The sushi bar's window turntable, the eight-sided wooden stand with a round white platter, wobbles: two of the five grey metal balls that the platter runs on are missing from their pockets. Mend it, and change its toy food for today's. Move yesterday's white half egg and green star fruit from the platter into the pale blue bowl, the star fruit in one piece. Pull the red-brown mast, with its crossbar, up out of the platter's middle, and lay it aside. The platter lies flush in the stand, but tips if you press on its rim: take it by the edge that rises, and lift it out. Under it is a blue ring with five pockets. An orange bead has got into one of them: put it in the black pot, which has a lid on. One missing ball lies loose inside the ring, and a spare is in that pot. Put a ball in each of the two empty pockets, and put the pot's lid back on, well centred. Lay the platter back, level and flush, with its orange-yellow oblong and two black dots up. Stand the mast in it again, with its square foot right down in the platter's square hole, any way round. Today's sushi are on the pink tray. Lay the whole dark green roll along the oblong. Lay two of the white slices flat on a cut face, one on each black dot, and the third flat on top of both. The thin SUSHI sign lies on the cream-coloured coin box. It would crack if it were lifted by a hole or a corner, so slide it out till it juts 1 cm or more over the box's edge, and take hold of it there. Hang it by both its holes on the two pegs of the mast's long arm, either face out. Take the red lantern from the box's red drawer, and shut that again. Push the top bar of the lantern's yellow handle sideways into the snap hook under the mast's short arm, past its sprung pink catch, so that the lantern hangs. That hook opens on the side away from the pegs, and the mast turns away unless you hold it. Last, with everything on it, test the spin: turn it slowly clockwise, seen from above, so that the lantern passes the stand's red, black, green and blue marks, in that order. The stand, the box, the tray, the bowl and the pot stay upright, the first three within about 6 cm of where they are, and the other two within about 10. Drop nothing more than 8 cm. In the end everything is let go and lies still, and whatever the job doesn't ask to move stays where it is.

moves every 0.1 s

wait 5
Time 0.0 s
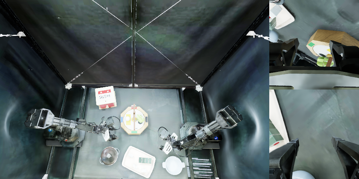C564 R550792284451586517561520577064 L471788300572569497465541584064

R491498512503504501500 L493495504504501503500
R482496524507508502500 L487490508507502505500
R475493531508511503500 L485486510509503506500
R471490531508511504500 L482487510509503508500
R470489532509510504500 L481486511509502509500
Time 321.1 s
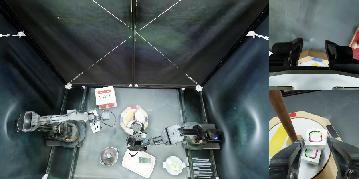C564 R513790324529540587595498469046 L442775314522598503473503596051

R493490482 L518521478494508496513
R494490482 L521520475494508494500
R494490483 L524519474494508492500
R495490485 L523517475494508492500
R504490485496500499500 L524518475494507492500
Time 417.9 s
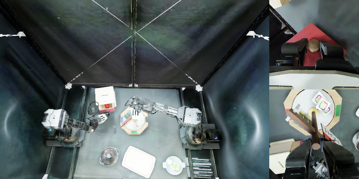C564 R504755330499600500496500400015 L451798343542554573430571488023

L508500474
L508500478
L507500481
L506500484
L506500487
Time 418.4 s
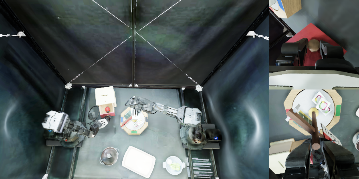C564 R504755330499600500496500400015 L452798335541554574430571487023

L505500489
L505500490
L505500489
L505500490
L504500493
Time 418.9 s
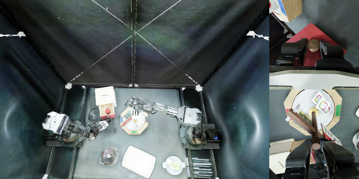C564 R504755330499600500496500400015 L453798332541554574430571487023

L503500496
L504499497
L504499497
L503499497501501500520
L503499497501501500520
L503500498500501500517
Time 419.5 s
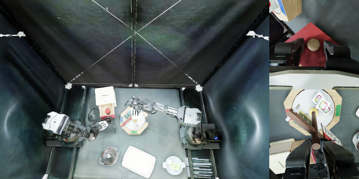C564 R504755330499600500496500400015 L453798332540554574430571486040

L503499498500502499500
L503499498
L503499498
L502500498
L502500498
hold
L502500498
L501500499
L502500498
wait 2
L501501498
hold
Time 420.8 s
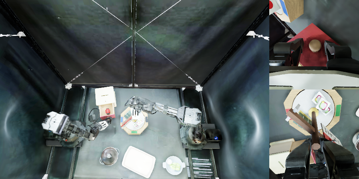C564 R504755330499600500496500400015 L453798331541554574431571487042

hold
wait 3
L495496493
L491490486501501502500
L489486482
L489486482
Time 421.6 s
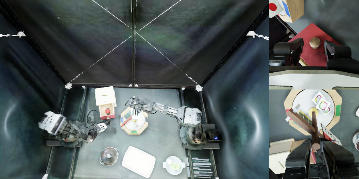C564 R504755330499600500496500400015 L451795326542554573430571488042

L492491489
L496496496
L503495497498510502495
L508492496497521504495
L512489493499528504500
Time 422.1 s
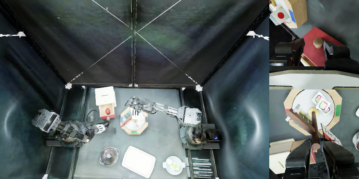C564 R504755330499600500496500400015 L452792323552556564427568499038

L512489492501530504500
L513487492504532505500
L513485495507531506500
L512483500509528505500
L512482502510526504500
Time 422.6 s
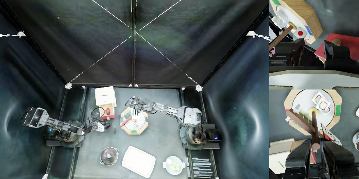C564 R504755330499600500496500400015 L457786320572557539431560539038

L511481506513526505500
L511480508515526506500
L511479511518525506500
L511478513519524506500
L510479514520524506500
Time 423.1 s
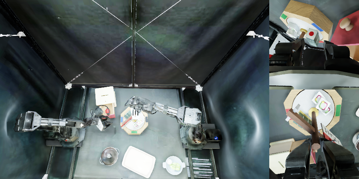C564 R504755330499600500496500400015 L460780323578558523448538577038

L509478516521524506500
L508479516521524505500
L508480516519523504500
L507482515516522503500
L506486515515522505500
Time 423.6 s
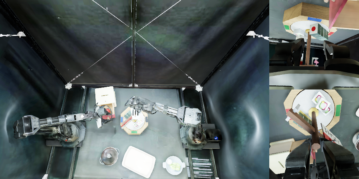C564 R504755330499600500496500400015 L461774327578562512482504598038

L504489514516523507500
L503491515517523508500
L501493514516525509500
L500494515516525510500
L498497515515525511500
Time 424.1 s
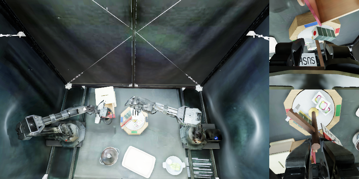C564 R504755330499600500496500400015 L460774332569572499523479595038

L497498514514525512500
L496500514512525512500
L495501514511525513500
L495501514510525513500
L495502514509525513500
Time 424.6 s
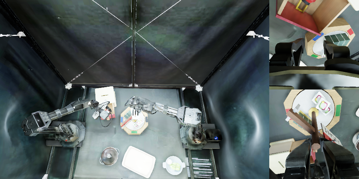C564 R504755330499600500496500400015 L456778335549587488565473571038

L496502512508526514500
L496502510507526514500
L496502510506527514500
L496502509505527514500
L496502509504526514500
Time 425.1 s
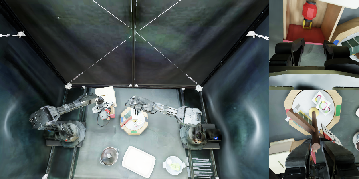C564 R504755330499600500496500400015 L452781339520596483593487535038

L497503509504525514500
L499511506502517510500
L501519503501509505500
L503524501500503501500
L503528499
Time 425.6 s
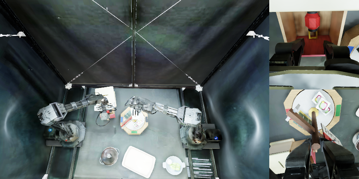C564 R504755330499600500496500400015 L451790341504598483599498516038

L501517500500499499500
L500505501500498499500
L500498501
L501496501
L501497500
L501497500
L501497500
L502496500
L502496501
L501497500
L501497501
L501496501
L501497500
L501496500
L501496500
L501497501
L501497501
L501496501
L501497501
L501497501
L501496501
L501496501
L501497501
L502497501
L501497501
L501497500
L501497500
L502496501
L501496501
L501496501
L501497501
L501496501
L501497500
L501497501
L501497501
L502497501
L501497501
L501500500499498500500
L500503500
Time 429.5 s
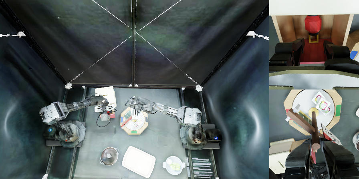C564 R504755330499600500496500400015 L450794341504599483599499516038

L500505500499497501500
L499506499499497501500
L499505498
L499505499
L499506498499499501500
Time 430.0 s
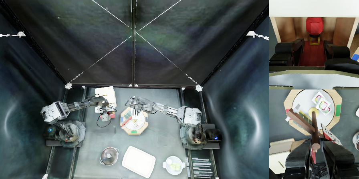C564 R504755330499600500496500400015 L450797341503598483598500518038

L498507498
L498507498499500501500
L499506499
L501507499
L500507499
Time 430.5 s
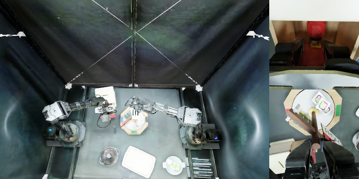C564 R504755330499600500496500400015 L449800341502598483598501518038

L500505499
L501505498
L501506498499500499500
L501508498
L501505498
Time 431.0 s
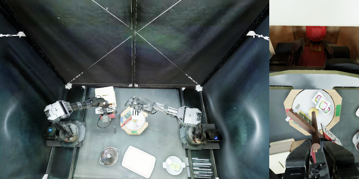C564 R504755330499600500496500400015 L449803340502598482598501518038

L501505498
L501505498
L500507498
L501505499
L502500500500500499500
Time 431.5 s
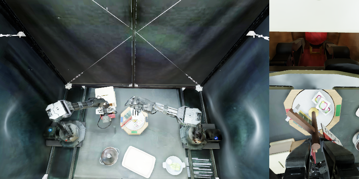C564 R504755330499600500496500400015 L449806340502598482598501518038

L503496502500500498500
L502496502
L502497501
L503496501
L502496501
L502496502
L502496501
L502496501
L503496502
L502496501
L502496502
L503496502
L502496501
L502496501
L502496501
L502496501
L502496501
L502496501
L502496502
L502496502
L502496501
L502496502
L502496502
L502496502
L502496501
L501497501
L504494503501499498500
L504492505502499498500
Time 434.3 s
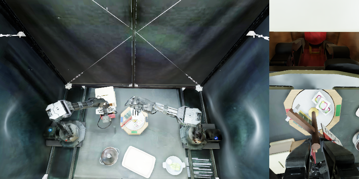C564 R504755330499600500496500400015 L449805340503598482598500517038

L504492504502499498500
L504493504
L504495503
L504495503
L503495502501499498492
L503495503501499498492
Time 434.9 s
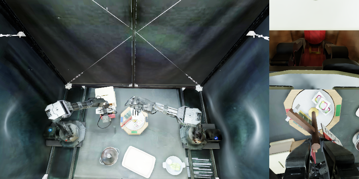C564 R504755330499600500496500400015 L450805341504599483598499517033

L503496503501499499484
L503496502500499499484
L502497502500499499485
L502496502500499499486
L503497502500499499492
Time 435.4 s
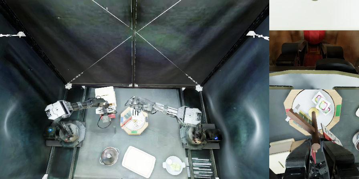C564 R504755330499600500496500400015 L450805341504599484598499517023

L503497502500499499492
L502499501500499499492
L501501499499500500490
hold
hold
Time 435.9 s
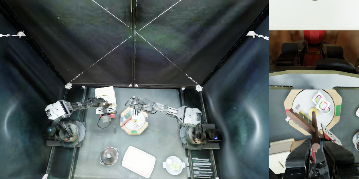C564 R504755330499600500496500400015 L450805341504599484598499517023

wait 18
L501491502
L502482504500498500490
L502477505
L503474506502498498490
L502468507502498498490
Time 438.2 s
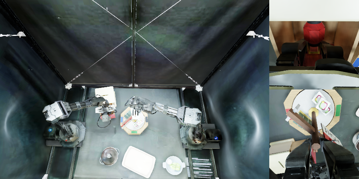C564 R504755330499600500496500400015 L450799341503598482598500517023

L501462507
L501456507502498498490
L501454506
L501453506
L500452506
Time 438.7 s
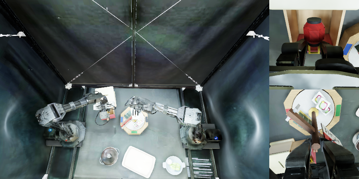C564 R504755330499600500496500400015 L450782341504598483598500518023

L500467506
L500482505
L518487506489491493490
L537484508478484486490
L536488509477484487490
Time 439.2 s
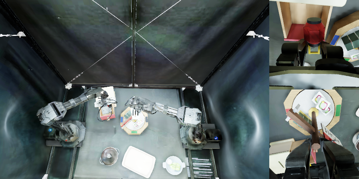C564 R504755330499600500496500400015 L456775343514594468596495529023

L529491508482489489490
L526493506485492491490
L526492505485492491490
L527492507484491491490
L529492507483491490490
